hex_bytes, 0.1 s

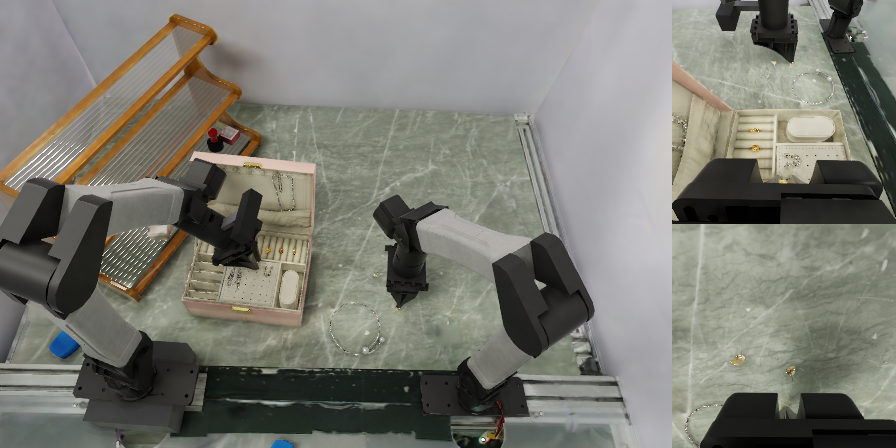R 171 900 357, 1 100 1, 100 -1 -9, 0. L -125 831 411, 74 67 -10, -12 -2 -99, 16. Camera 922, 4 85 52, 100 -4 0

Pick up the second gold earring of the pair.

8097F877380680C7EAFFF8217F77D7800800800CBC
